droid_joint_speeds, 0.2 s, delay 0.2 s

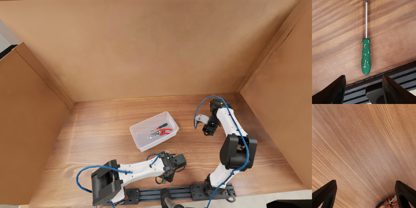R joints -11 102 84 -72 0 -64, 322 -315 128, 0 0 -100, 80 -60 0, 71. L joints -71 93 60 -59 -1 -46, 87 -3 78, 0 1 -100, -43 -90 -1, 47. Camera -48 27 900, 63 -1 -78, -5 -100 -3

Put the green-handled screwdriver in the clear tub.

[-0.40, 0.10, -0.01, 0.12, 0.01, -0.06, 0.23, -0.01, 0.00, 0.00, 0.00, 0.00, 0.00, 0.49]
